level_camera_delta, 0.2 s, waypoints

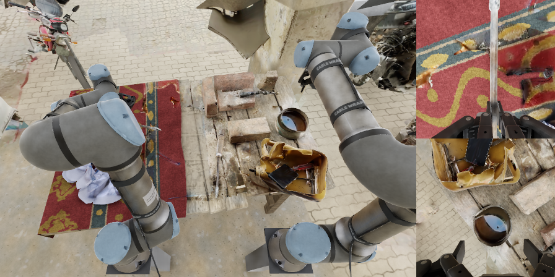R 440 679 657, 0 100 -1, -90 0 44, 87. L -409 886 668, 0 100 0, -20 0 -98, 11. Camera 990, 1 84 54, 100 -1 0

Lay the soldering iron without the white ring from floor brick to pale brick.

R500500500500500500501 L519495514500490500489
